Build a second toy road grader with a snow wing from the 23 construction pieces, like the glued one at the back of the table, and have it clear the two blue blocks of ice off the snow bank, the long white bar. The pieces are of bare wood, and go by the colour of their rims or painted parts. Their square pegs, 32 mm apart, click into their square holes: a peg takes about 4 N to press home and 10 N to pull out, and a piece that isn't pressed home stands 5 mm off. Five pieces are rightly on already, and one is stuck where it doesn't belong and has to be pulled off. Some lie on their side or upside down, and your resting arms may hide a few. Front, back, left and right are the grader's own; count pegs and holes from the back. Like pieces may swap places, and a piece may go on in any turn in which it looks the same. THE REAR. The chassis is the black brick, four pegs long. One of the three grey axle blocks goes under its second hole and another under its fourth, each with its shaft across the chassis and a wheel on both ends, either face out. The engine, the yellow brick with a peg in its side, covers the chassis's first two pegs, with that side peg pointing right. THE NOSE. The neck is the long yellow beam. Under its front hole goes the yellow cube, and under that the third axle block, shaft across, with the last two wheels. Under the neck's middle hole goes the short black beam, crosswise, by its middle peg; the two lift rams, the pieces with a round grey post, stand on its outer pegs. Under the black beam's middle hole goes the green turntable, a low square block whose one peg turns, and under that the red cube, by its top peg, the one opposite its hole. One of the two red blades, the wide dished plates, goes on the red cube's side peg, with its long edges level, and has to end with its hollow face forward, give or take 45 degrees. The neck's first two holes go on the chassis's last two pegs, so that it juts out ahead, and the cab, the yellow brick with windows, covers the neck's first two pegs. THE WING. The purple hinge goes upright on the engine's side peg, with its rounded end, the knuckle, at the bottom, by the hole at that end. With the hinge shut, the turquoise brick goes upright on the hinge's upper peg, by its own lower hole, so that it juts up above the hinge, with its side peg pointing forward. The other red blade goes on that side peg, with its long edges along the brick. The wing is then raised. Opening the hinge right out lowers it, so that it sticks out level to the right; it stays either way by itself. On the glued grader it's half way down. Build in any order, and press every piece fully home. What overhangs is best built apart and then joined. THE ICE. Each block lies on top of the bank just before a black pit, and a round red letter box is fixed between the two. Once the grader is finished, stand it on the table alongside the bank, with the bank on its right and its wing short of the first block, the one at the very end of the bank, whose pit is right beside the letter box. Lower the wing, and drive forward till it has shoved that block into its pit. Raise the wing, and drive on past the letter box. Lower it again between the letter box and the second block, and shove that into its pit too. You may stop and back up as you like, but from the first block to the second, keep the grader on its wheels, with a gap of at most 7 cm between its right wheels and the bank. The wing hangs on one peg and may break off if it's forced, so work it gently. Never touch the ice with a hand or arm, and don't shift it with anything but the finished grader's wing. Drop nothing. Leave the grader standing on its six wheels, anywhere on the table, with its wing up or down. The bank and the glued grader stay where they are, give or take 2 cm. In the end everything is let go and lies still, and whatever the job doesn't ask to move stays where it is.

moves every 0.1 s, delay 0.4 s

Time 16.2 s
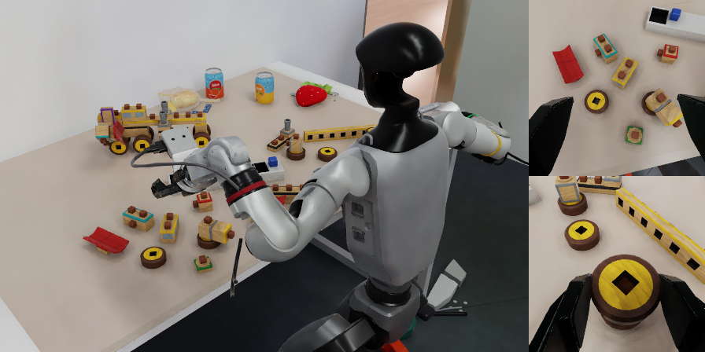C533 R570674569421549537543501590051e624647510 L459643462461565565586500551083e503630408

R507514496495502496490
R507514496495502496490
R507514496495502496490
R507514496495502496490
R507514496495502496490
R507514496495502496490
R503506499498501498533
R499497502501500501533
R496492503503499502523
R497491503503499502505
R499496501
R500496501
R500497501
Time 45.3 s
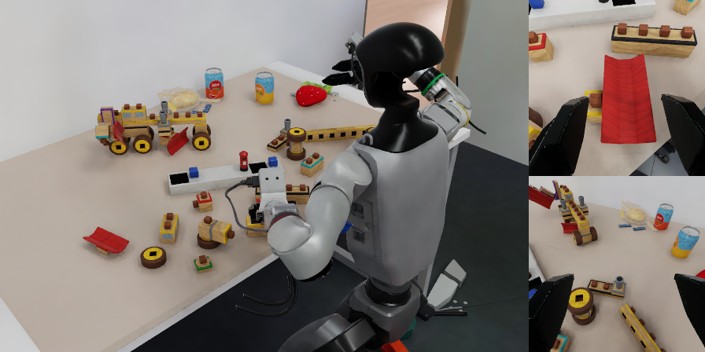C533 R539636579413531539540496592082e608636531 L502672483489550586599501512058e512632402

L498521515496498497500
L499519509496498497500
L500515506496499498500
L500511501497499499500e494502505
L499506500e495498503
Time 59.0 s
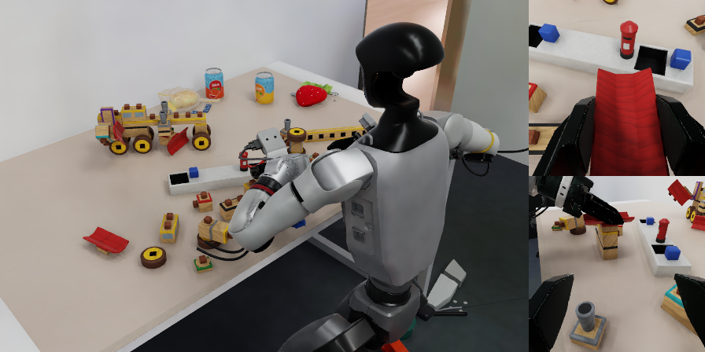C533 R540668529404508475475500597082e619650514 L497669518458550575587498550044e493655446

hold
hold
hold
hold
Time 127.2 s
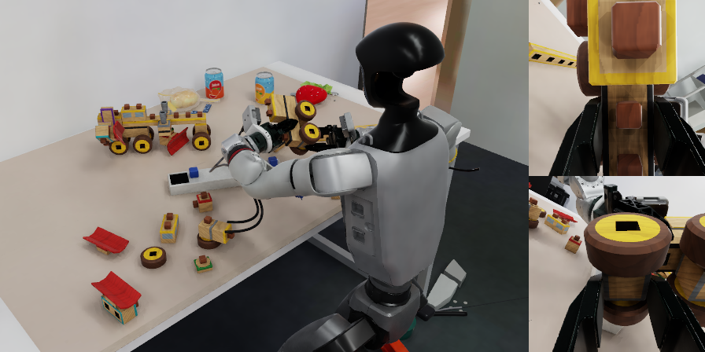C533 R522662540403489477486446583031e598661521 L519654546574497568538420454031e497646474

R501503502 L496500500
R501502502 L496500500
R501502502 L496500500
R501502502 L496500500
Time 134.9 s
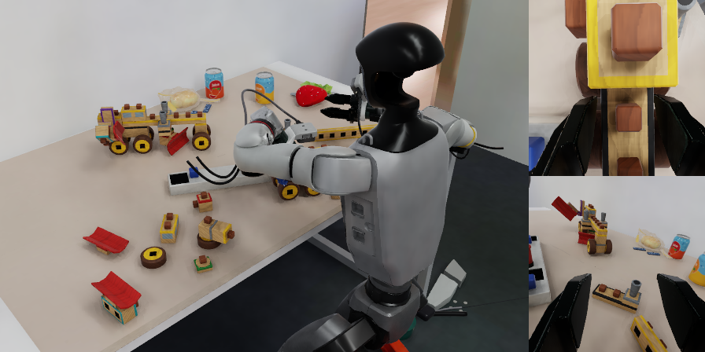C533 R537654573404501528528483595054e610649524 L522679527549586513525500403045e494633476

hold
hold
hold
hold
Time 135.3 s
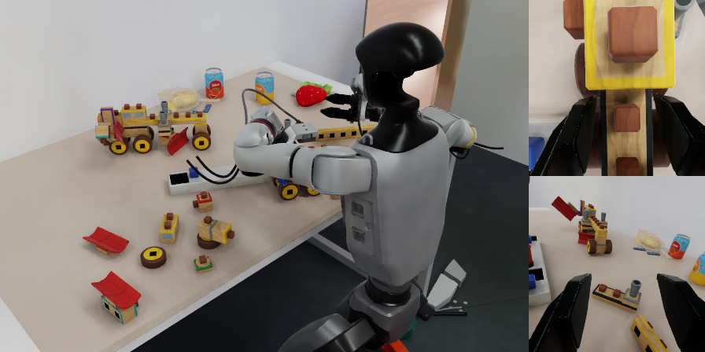C533 R537654573404501528528483595054e610649524 L522678526548587512525500403046e494633476

Le502515499
Le504522499
L499499502
L498496503
hold
L501502498
L501502498
hold
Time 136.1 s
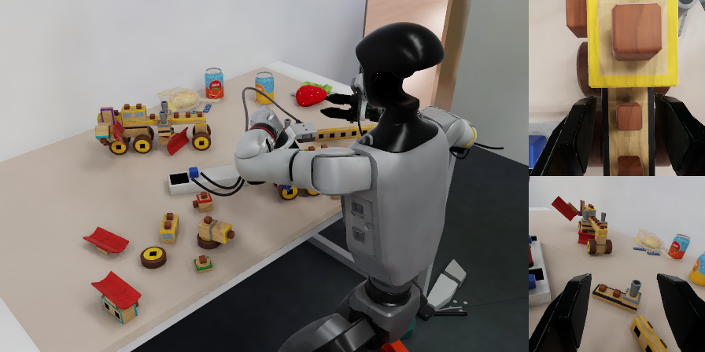C533 R537654573404501528528483595054e610649524 L522678527548587513525501403046e495637475

hold
hold
hold
hold
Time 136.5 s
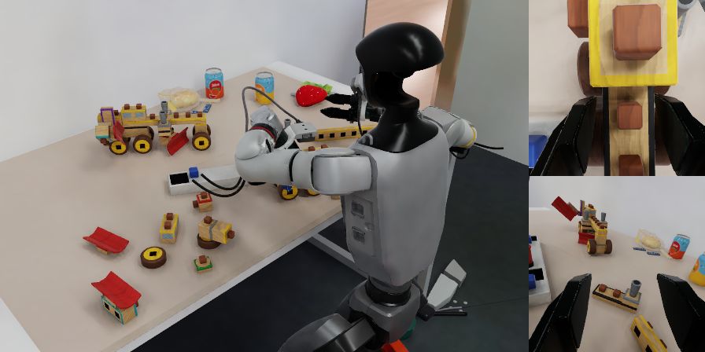C533 R537654573404501528528483595054e610649524 L522678527548587513525501403046e495638475

R491510500495504495475 L498491499
R481520500491509491475 L495482499
R468532499485514485485 L493475498
R462540498482517481500 L493472498
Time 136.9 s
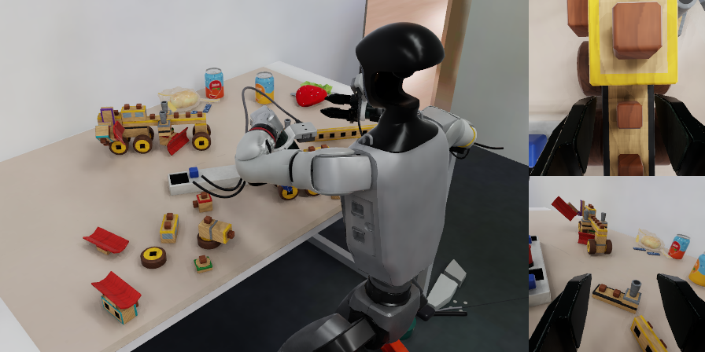C533 R537654573404501528528483595054e610649524 L522678527548587513525501403046e495638475

R461545496480517479500 L491470493501497499500e490476490
R464548496480517479500 L488469488502495498500e486475483
R471543497483514481500 L484482473504487496500
R477538499486513483500 L483495463506480494500
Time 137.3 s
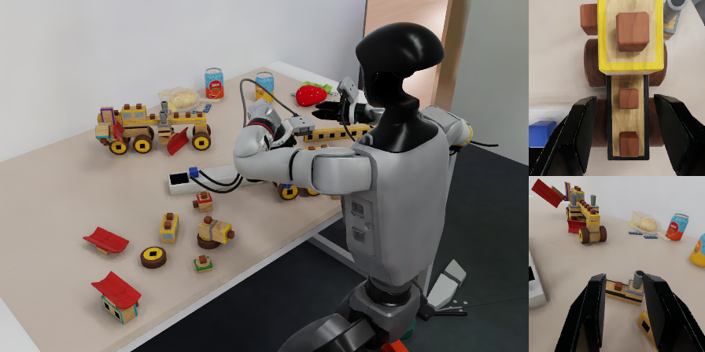C533 R529660574409514540538490592029e606649526 L520673526547587513525501403046e494635474

R484528504492508488500 L479498453508474493500
R487520507496503494500 L480495451511472493500
R494511507500501497500 L478492450512471494500
R495503503 L479490450513471494500
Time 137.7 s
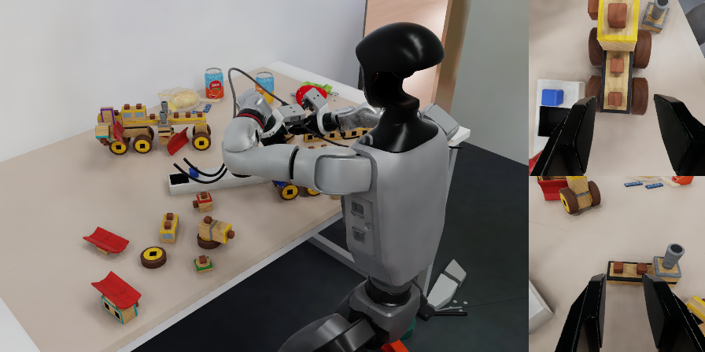C533 R516673573424542549554500584029e592651531 L513665520546586522537504407046e489629465

R495498500 L478488453515472494500
R495497499 L479485457517472494500
R495496499 L479480465521472494500
R495496499 L473484466523469491500
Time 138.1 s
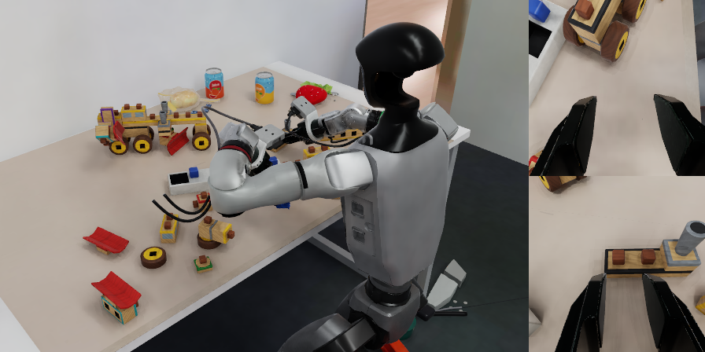C533 R513680574431551550559501581029e585652531 L501667500537581545571507429046e487626437

R496497499 L480501470512476490500
R498498499 L491518472499486490500e508514482
R499499500 L499520480493493493500e503505494
L497510489496495497500
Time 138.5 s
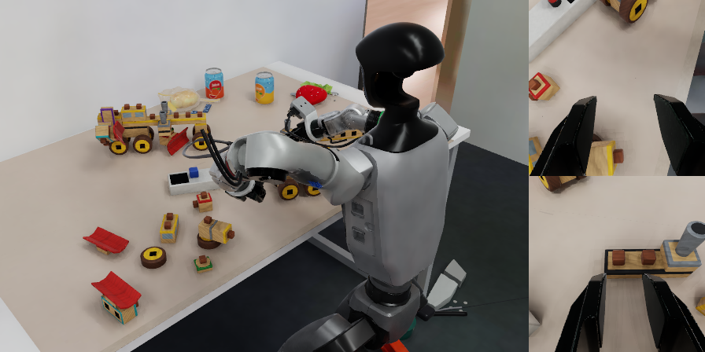C533 R513680574431551551559500581029e584652531 L492661484520569569589516458046e502603421

L497509490496496498500
L497505494498497499500
L497502496
L498501498
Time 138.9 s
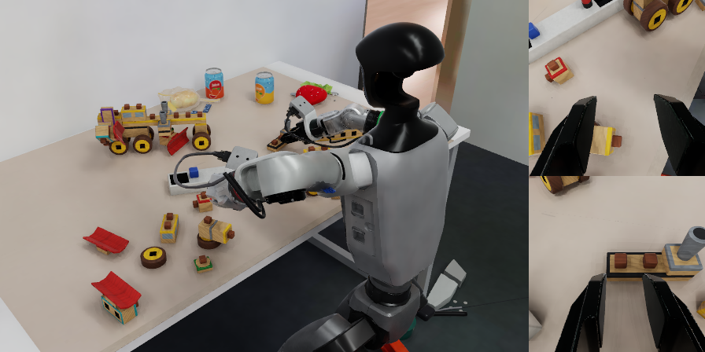C533 R512679574430550551558499581029e584652531 L489662479515563576595512472046e506607414

hold
hold
hold
Le500500500
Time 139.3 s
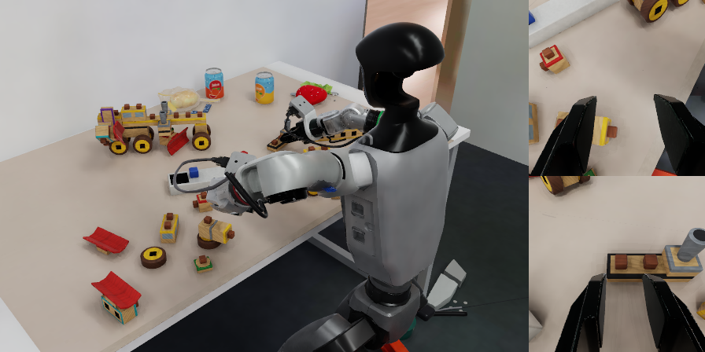C533 R512679574430550551558499581029e584652531 L489664477514564575596510474046e506607414

L501500501499502500500e499500501
L503502503498504500500e496501502
L507503505497507500500e494501504
L510505507497509500500e491502506
L512505508496511500500e490503507
L514505510497514500500e488504508
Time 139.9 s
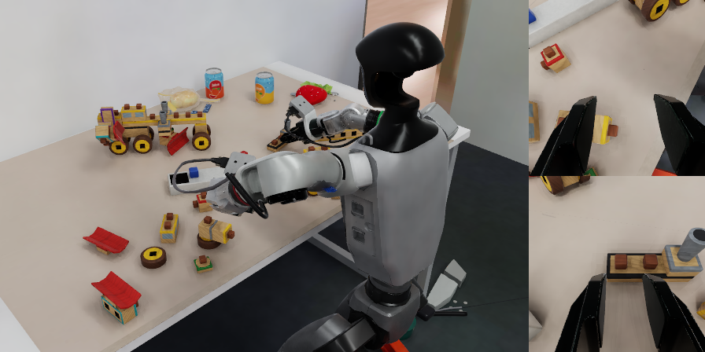C533 R512679574430550551558499581029e584652531 L489664477514565575596510473046e506607414

L516505510496515500500e487506508
L517506511497516500500e486507509
L517505512497517501500e486509510
L518505512498517501500e485511510
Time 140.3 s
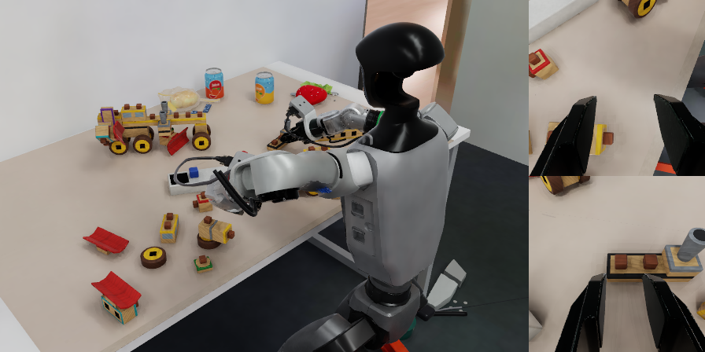C533 R512679574430550551558499581029e584652531 L492666479521568570593508463046e503607416

L517503513499517501500e486512510
L517503513500516500500e486515510
L517501514501516500500e487517509
L516499514502514501500e488519508
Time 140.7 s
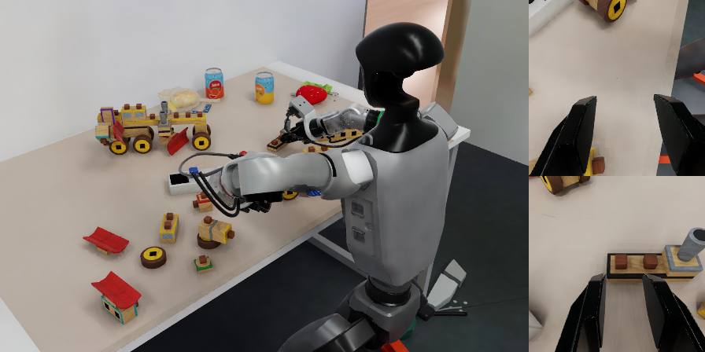C533 R512679574430550551558499581029e584652531 L498668482535570562584506446046e498610419

L515497514503512501500e490522506
L512492517506511501500e492525504
L507485521510509502500e493527503
L503484520511506502500e496527502
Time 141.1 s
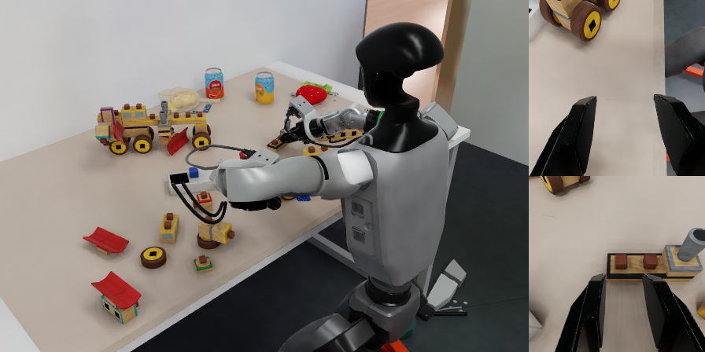C533 R512679574430550551558499581029e584652531 L504670486547570554572504431046e493616422

L499486516510502501500e499527500
L495484515511499501500e501527498
L490483512510496500500e504528496
L485482509510492500500e507528494
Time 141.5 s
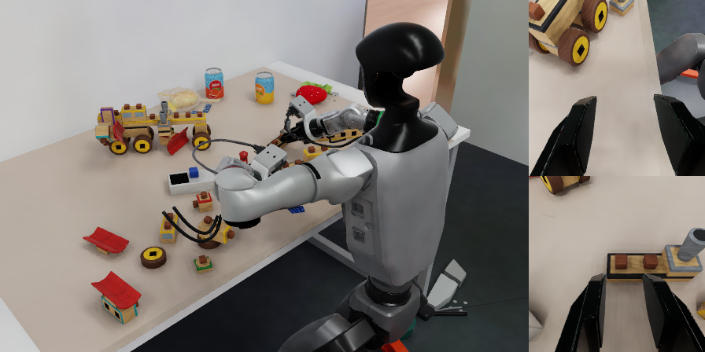C533 R512679574430550551558499581029e584652531 L509669491555566551564506423046e490625424

L480482505510489500500e510527492
L475483500509486500500e513526491
L471484496508484499500e515524490
L468486491507481499500e517522489
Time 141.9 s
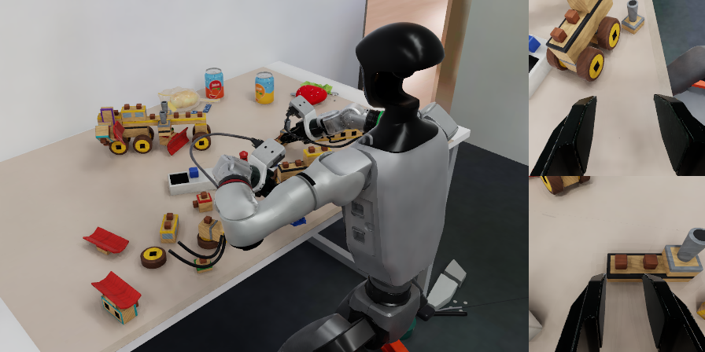C533 R512679574430550551558499581029e584652531 L508666495555559559566512426046e491635423

L465489484506479498500e520520488
L464491478505478498500e522519487
L464492473503477497500e523517488
L464495468502475497500e524514488
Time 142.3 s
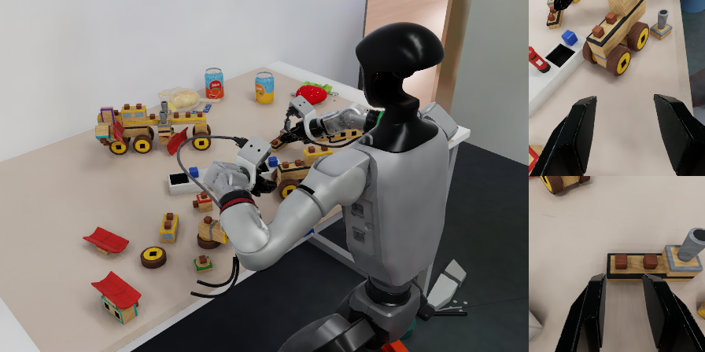C533 R512679574430550551558499581029e584652531 L500662494546551573579515440046e496645419

L467497463501475497500e525512488
L470499459500475497500e526509488
L474499457499476497500e525507489
L478500456499477497500e524505490
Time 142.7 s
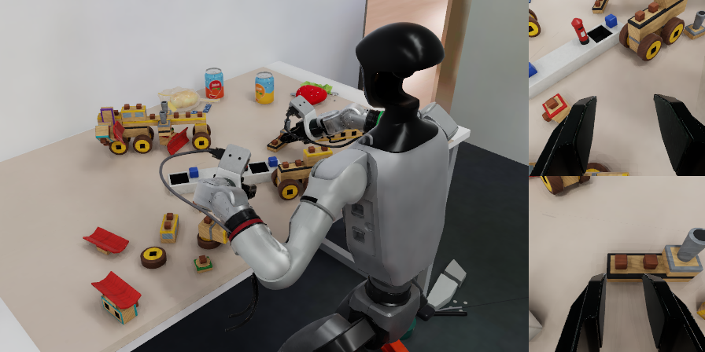C533 R512679574430550551558499581029e584652531 L488661486526546585593511465046e504652415

L482501456499478497500e524504491
L486501458498480497500e522503492
L490501460498481498500e520501493
L493500464498483498500e518501494
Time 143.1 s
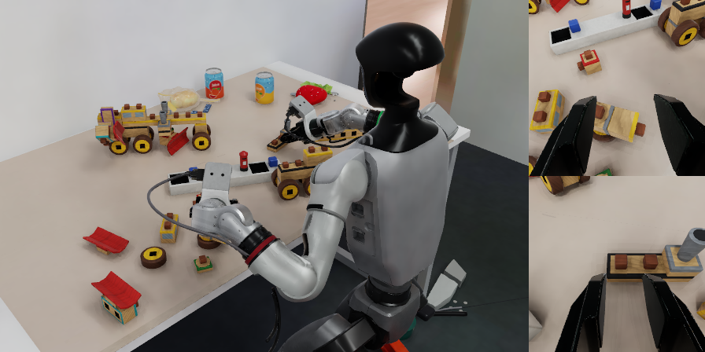C533 R512679574430550551558499581029e584652531 L478662472502546589600506495046e513655411

L496500468498486498500e516500495
L498499475498490499500e512499497
L500500481498492499500e510499497
L501500487498495499500e507499498
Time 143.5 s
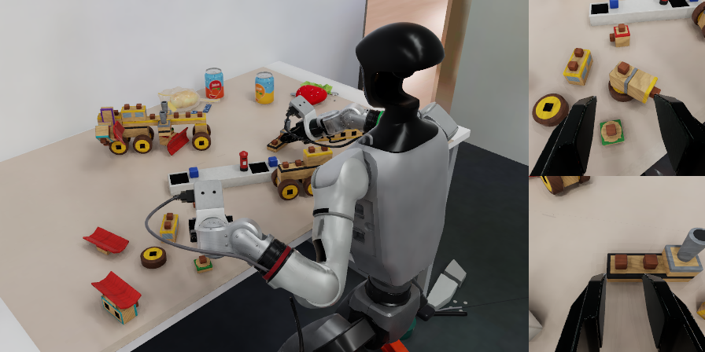C533 R512679574430550551558499581029e584652531 L473662458482547586598501520046e521656408

L501500493e504499499
L502500497
L502500499
L502500499
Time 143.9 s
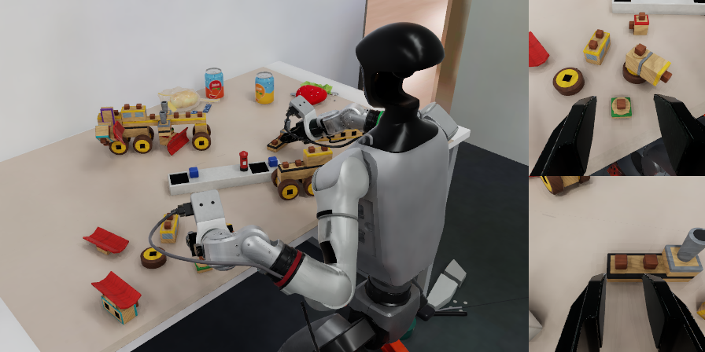C533 R512679574430550551558499581029e584652531 L471662450472549583595500532046e525656407

L502500499
hold
hold
hold
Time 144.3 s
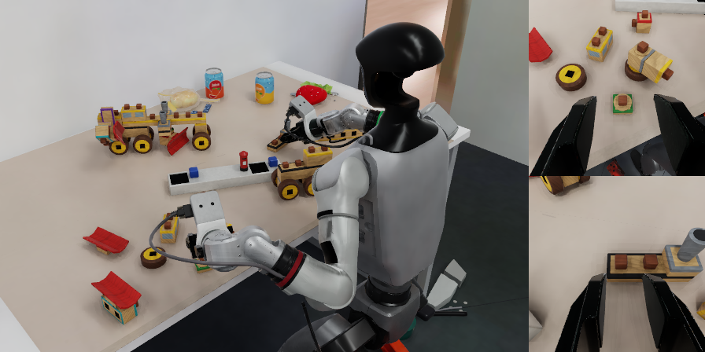C533 R512679574430550551558499581029e584652531 L471662449471549582594499533046e525656407

hold
hold
hold
R503498497 L500513500
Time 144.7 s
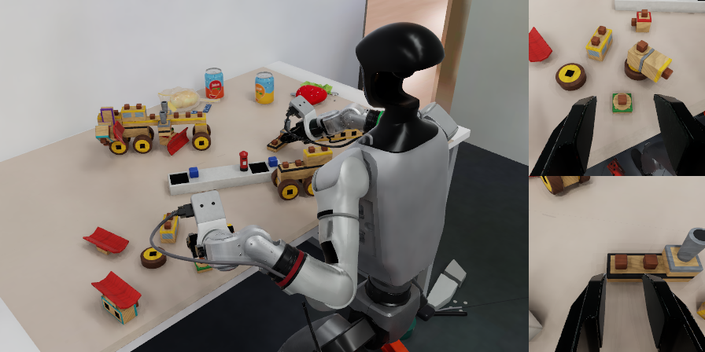C533 R512679574430550551558499581029e584652531 L472662449471550582594500533046e526656407

R506496494 L500525500500499501500
R501499497 L500537500
R496502503 L499541502e512508505
R496503505 L498539504e507505504
R499503503 L499534506
R501502501 L498523509
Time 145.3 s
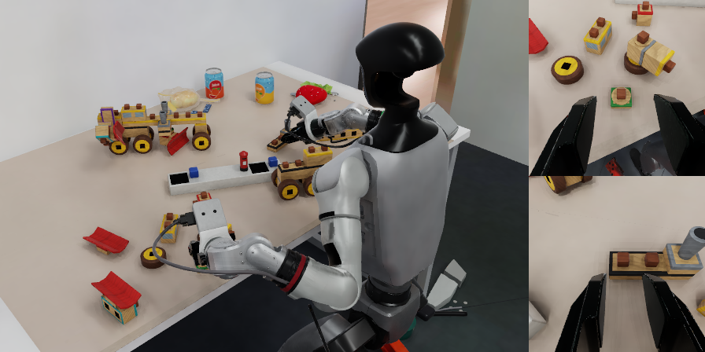C533 R512679573430550550558499582029e585652531 L472668448471550582594499534046e528658408

L497514511
L498506509
L499503505
L500500503
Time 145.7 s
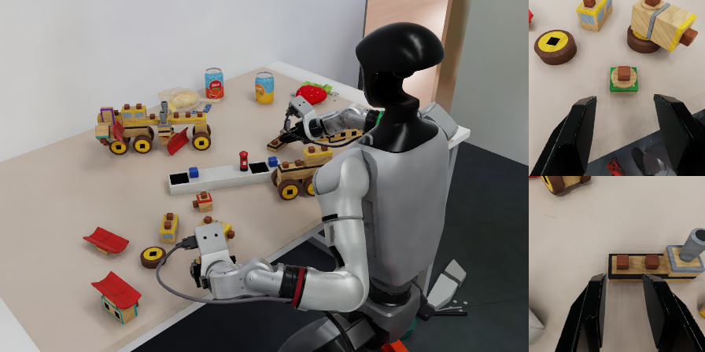C533 R512679574430550550558500581029e584652531 L472680449470550581594500535046e531661410

L500500502
L500499502
L500499502
L500499502
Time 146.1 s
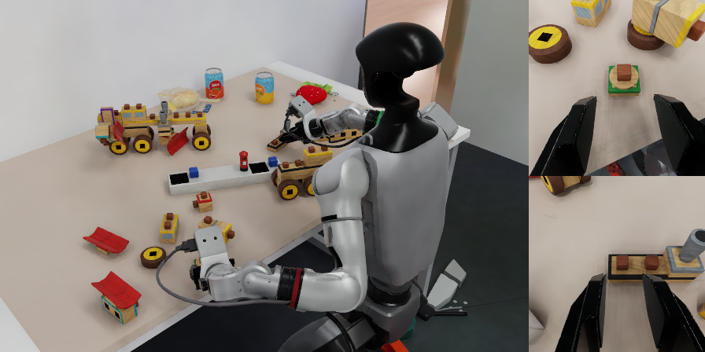C533 R512679574430550551558499581029e583652531 L471683451470550581594500534046e530662411

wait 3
R492505505 L497505510
R485511510 L494511518
R483512514500500500500 L493514521
R486511515 L494515518
R490509512 L496512513499500498500
R493507509 L497510510
R497503506 L498506505
